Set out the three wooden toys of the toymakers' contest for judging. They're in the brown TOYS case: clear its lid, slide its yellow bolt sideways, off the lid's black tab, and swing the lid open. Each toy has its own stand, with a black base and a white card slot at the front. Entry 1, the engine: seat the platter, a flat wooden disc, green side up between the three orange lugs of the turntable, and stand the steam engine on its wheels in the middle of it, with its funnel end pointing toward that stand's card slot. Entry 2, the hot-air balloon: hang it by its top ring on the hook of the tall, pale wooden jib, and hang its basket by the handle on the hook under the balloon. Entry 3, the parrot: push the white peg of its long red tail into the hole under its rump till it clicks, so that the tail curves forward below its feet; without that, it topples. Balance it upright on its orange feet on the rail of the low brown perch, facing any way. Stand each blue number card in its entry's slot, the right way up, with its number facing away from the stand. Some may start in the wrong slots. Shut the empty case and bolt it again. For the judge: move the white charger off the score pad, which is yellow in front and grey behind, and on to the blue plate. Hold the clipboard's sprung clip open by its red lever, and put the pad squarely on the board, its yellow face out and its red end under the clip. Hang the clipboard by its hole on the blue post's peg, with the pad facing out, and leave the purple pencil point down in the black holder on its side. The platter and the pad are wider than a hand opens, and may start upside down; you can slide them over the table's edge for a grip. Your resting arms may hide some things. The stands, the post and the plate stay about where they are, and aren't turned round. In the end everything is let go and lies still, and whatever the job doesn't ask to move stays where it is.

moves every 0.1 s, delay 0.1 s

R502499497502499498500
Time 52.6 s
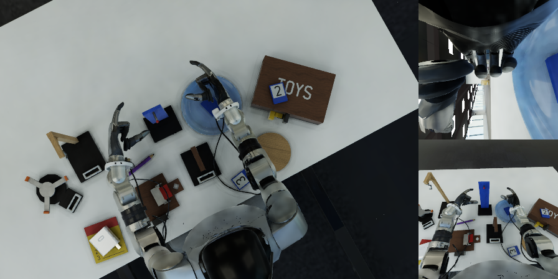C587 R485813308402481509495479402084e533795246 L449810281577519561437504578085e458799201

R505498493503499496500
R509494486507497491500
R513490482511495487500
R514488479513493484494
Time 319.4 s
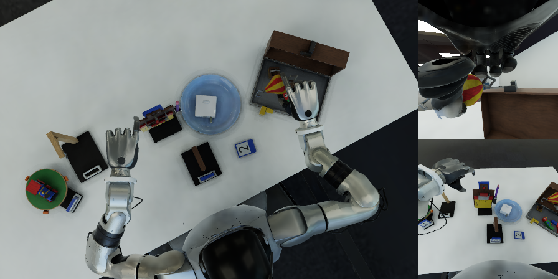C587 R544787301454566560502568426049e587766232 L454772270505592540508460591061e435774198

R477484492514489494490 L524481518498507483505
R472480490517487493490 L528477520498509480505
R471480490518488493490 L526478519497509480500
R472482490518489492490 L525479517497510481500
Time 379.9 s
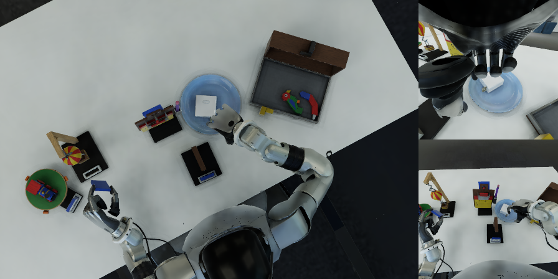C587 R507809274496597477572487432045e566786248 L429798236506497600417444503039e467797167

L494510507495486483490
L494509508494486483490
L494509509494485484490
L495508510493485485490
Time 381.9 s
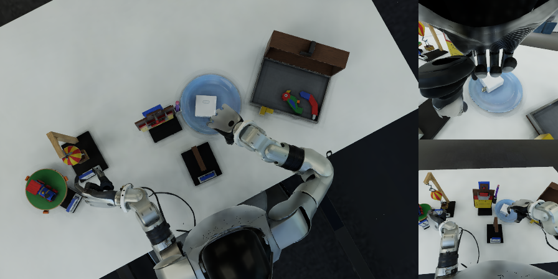C587 R507809274496597477572487432045e566786248 L414815245454534582412489455039e474805191

L502498506
L504496506
L504496506
L504496505
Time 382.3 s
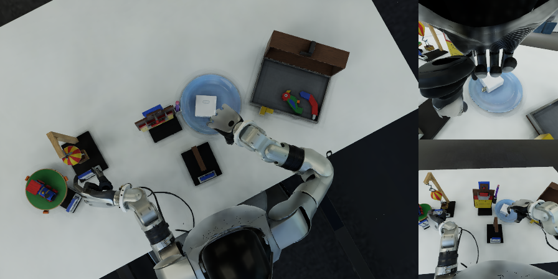C587 R507809274496597477572487432045e566786248 L414815245454534582411489455039e474805191

L504496505
L503497504
L502497503
L501497501
hold
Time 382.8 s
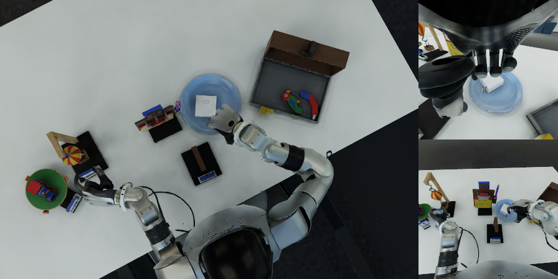C587 R507809274496597477572487432045e566786248 L415815246455533583411488456039e474805191

hold
hold
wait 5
L500500501500499499490
hold
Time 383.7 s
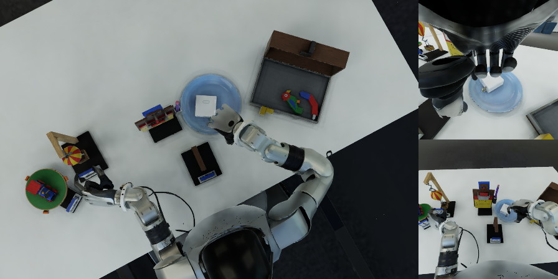C587 R507809274496597477572487432045e566786248 L415814246455533583411488456039e474805191

L500501501501498498490
L500502501502499498490
L500506501
L500510501
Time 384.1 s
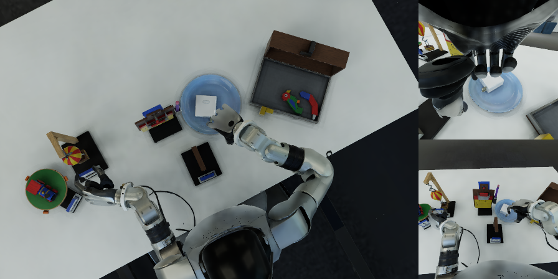C587 R507809274496597477572487432045e566786248 L415815246455533583411489456039e474805191

L500510501
L500510500
L500510500
L501510500
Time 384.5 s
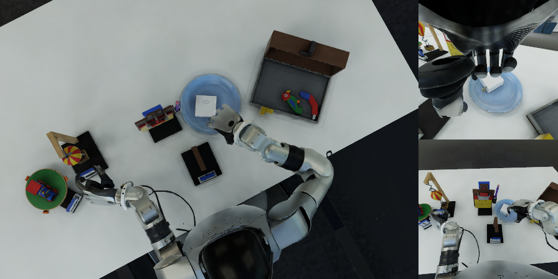C587 R507809274496597477572487432045e566786248 L415817247455533583411489456039e474805191

L501508500
L501507500
L501508500
L501507500
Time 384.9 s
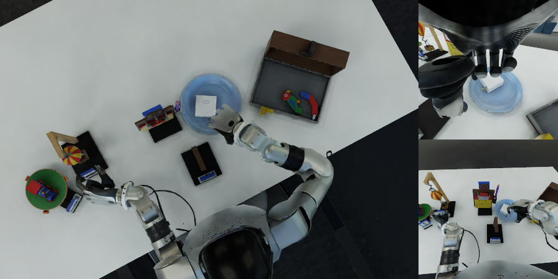C587 R507809274496597477572487432045e566786248 L415819247454532583411488455039e474805191

L501506500
L501505500
L501504500
L501503500
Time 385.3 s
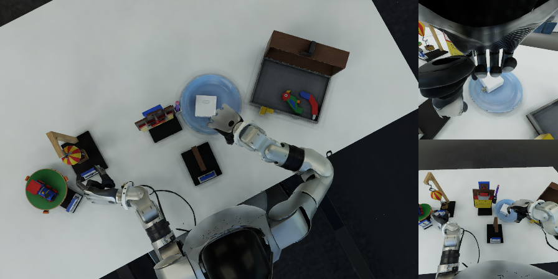C587 R507809274496597477572487432045e566786248 L415819247454533583411489456039e474805191

L500503500
L500502500
hold
hold
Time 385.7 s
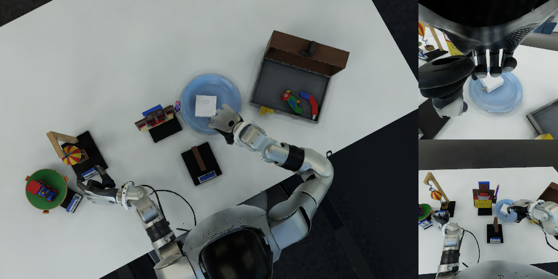C587 R507809274496597477572487432045e566786248 L415820247455533583411490455039e474805191

hold
R505497503500503500495 L500500500500499500514
R510493505501506501495 L500500500500499500510
R521487510501512502500 L500500500500500500518
R529484513502516502500 L500499500500500500512
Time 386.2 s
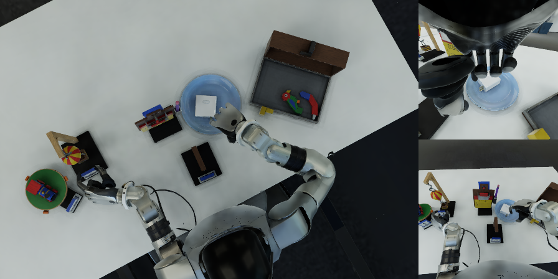C587 R510808275495597478568488428040e567785248 L415821247454533583411490455043e474805192

R522486511502513502500 L500499500500500500507
R523488512502514502500
R528490514502516503500 L500498501
R526492512502514502500 L500498501
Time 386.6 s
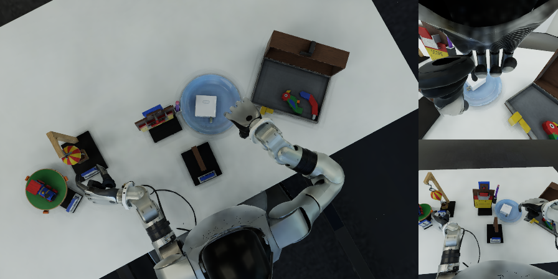C587 R521805280490598481553489416040e573783244 L415821246454534582411490455050e474805192

R526491514503515503494 L500495499
R530493516503517503494 L501492497
R527495514502515502500 L501493497
R527497515503516502500 L502488494
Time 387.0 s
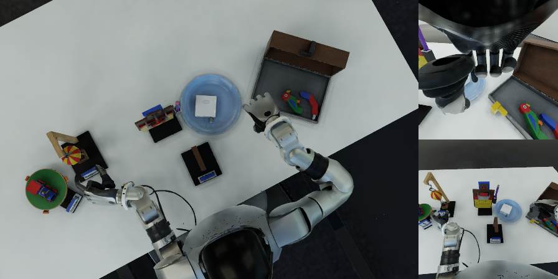C587 R529803283485598485539492408035e577781240 L415819246454533582411491454050e475805191

R532500517503518502500 L503482492
R529502514502516501500 L503483493
R530502516503516501500 L502485494
R532505517503518501500 L502487494
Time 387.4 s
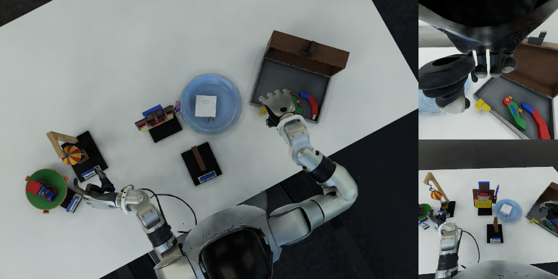C587 R538804287481598490522494403035e579781236 L416814244454533583411491454050e475805190

R530506515502516501500 L501490495
R530508515503516501495 L500495497
R533512516503517501495 L500499498
R530512513502516501500
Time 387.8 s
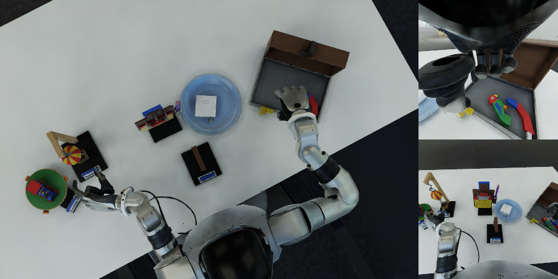C587 R547807292478597496504496400031e580782234 L416811243454533583411491455050e475805189

R531514514502517501500
R533516514502517501500
R532517513502516500500
R529517511502514500500
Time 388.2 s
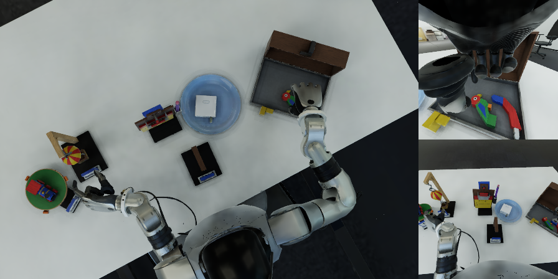C587 R557812297476597502485498401030e579784232 L416811242454533582411491455050e475805189

R524516509501512500500
R521515508501511500500
R518511507501509500500
R515510505501507499500
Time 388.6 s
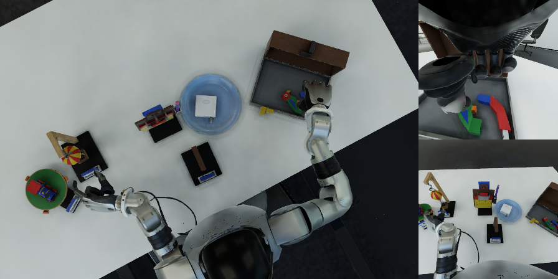C587 R564817300475597506472499404030e578786232 L416811242454534582411491455050e475805189

R511507504500505499500
R508506503500504500500
R508506502500504500500
R507507502500503500500
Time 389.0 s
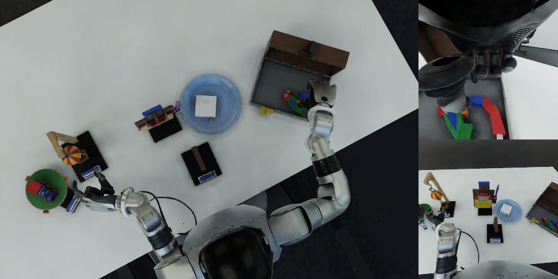C587 R568820301476597508466500406030e577787233 L416811242454534582411490455050e475805189

R507506503501503500500
R507506503501503500500
R506505501
R504503501
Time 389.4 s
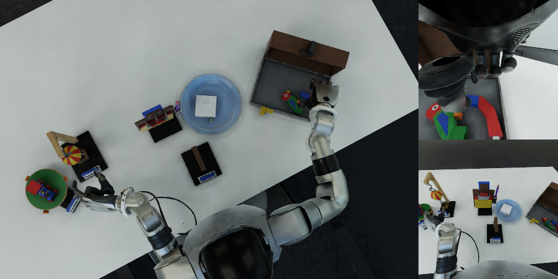C587 R570822302476597510462500407030e576788233 L416811242454534582411490455050e475805189

R502501500
hold
hold
hold
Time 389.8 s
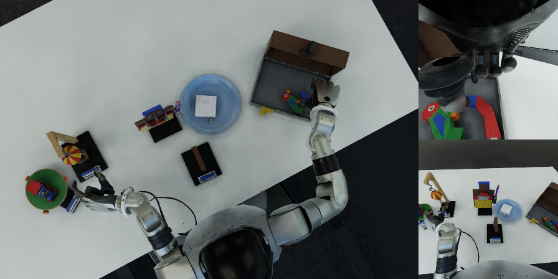C587 R570822302476597510462501407030e576788233 L416811242454534582411490455050e475805189

R499504500
R499508500
R498514500
R496518501499500499500
R496518501
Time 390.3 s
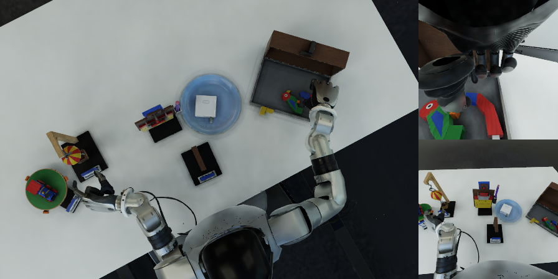C587 R570825302475596511462500408030e575789233 L416811242454534582411490455050e475805189

R497517501
R499512500
R499508500
R499503500
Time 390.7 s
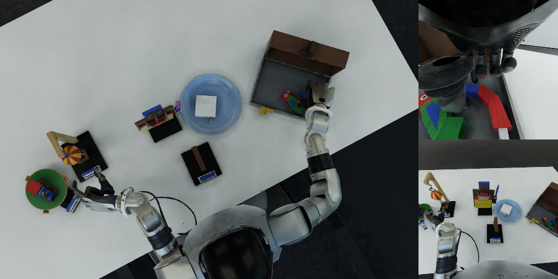C587 R569830302475596510461500408030e573791234 L416811242454534582411490455050e475805189

R498502500
hold
hold
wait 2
R499501500500500499472
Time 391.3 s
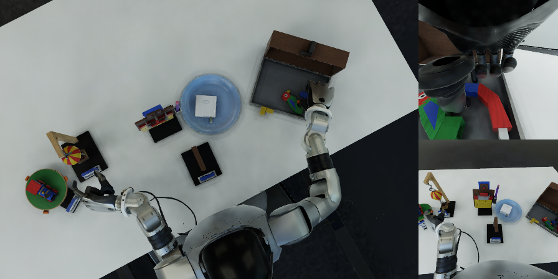C587 R569830302476597510461500408030e572791234 L416811242454534582411490455050e475805189

R499501500500500499472
R500500500500500499488
R500499500500500500488
R500499500500500500488
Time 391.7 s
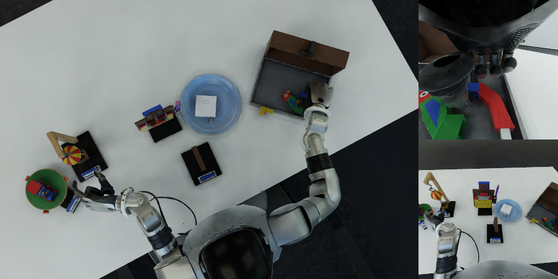C587 R568831302477597510462500408015e572791234 L416811242454534582411490455050e475805189

R500497500
R500496500
R500488501
R502482501
R503475501
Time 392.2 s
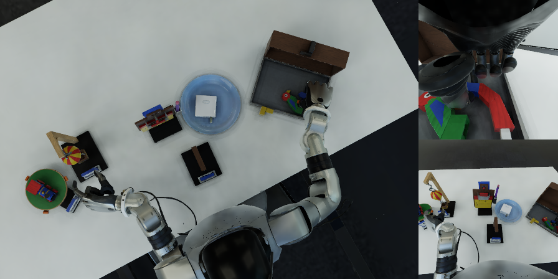C587 R568829302476597509462500408014e573791234 L416811242454534582411490455050e475805189

R502473501
R501476501
R501481501
R502489500
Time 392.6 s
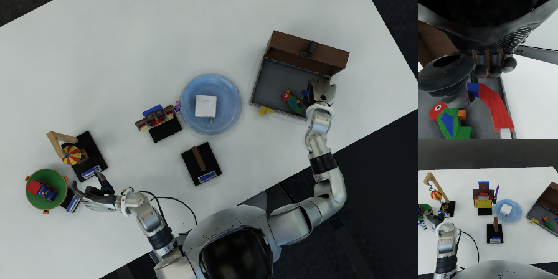C587 R568821302476597509462500407014e575788234 L416811242454534582411490455050e475805189

R503494500
R503497500
R503497501
R502497501
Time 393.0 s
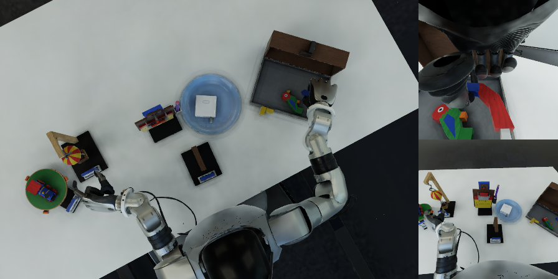C587 R568820302476597509462500408014e575788234 L416811242454534582411490455050e475805189

R502497501
R502498501
hold
hold
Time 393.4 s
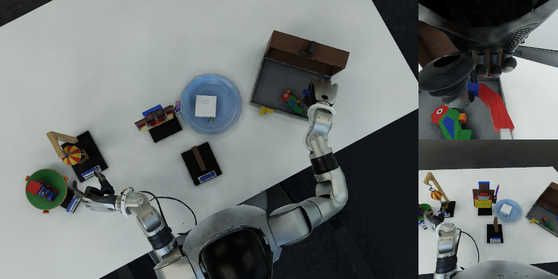C587 R568819302477597510462500408014e576788234 L416811242454534582411490455050e475805188

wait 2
R500496496499498502490 L498494499502502502500
R500493492499496504490 L496488499504504503500
R497483484499491509490 L493475499508508506500
R494476479498488513490 L491466498512510508500
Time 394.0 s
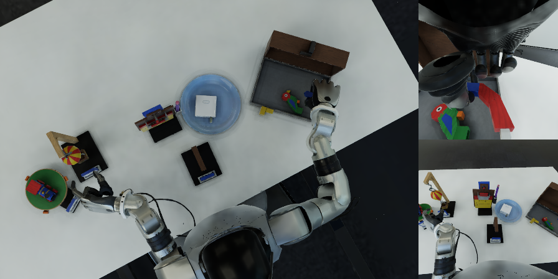C587 R570818299473596507465497406014e578786231 L415807242457530585410489459050e474805186

R492468476498485516490 L491458497514513510496
R490464476498484517490 L492455498515515510500
R489463477498483518490 L494453499515516511500
R488462479497483518490 L495453499515516511500
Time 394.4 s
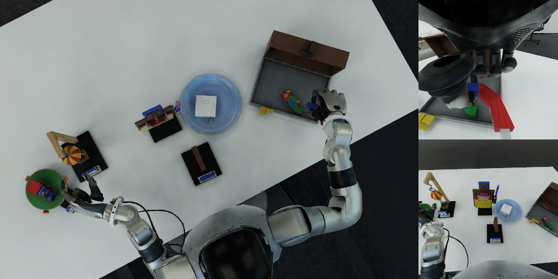C587 R569810291459591498480489403014e583782225 L413795242468514594406484471050e470803181

R487463481496484518490 L497453499513516512495
R488464481494485517490 L498452499512515513495
R486466482493486517490 L502451500512515514500
R484467483492486517490 L504450501512514515500
